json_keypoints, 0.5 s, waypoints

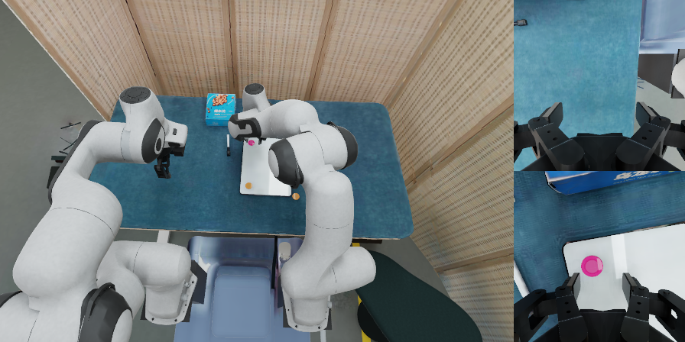R 606 -23 50, 0 -1 -100, -17 -99 1, 49. L 324 244 299, -1 0 -100, -100 -1 1, 85. Camera -119 -45 1124, 47 0 -88, 4 -100 2
{"right": {"points": [605.5, -21.8, 170.1, 611.4, 11.5, 49.9, 599.8, -56.8, 50.3]}, "left": {"points": [325.5, 244.4, 419.3, 272.0, 244.0, 299.8, 376.9, 244.8, 298.8]}}

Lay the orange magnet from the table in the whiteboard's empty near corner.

{"right": {"points": [449.0, -144.9, 172.5, 436.8, -112.4, 52.5, 461.7, -177.5, 52.5]}}
